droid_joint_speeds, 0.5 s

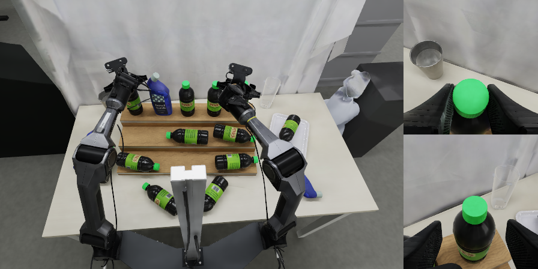R joints 26 104 -99 -52 60 68, 486 -222 336, 75 -37 -55, -44 -90 1, 61. L joints -15 118 -118 30 56 -45, 557 242 311, 70 26 -67, 36 -93 1, 30. Camera -159 -22 976, 56 -4 -83, -6 -100 0

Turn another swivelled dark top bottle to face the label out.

[0.00, 0.00, 0.00, 0.00, 0.00, 0.00, 0.38, 0.00, 0.01, -0.02, -0.01, 0.01, 0.00, 0.38]
